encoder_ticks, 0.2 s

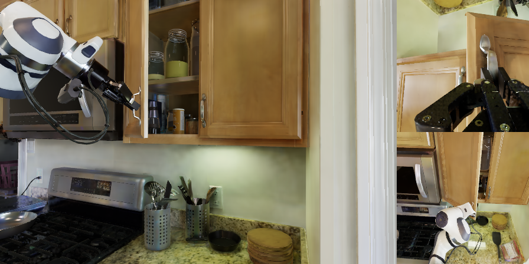R joints -19 -36 22 -137 -25 153 47, 545 26 601, 78 -34 -53, 40 92 -1, 14. Camera 18 -440 512, 91 42 1, 42 -91 1
1836,1633,2299,494,1765,3784,2577,14

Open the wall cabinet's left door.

1843,1528,2414,485,1778,3653,2706,0
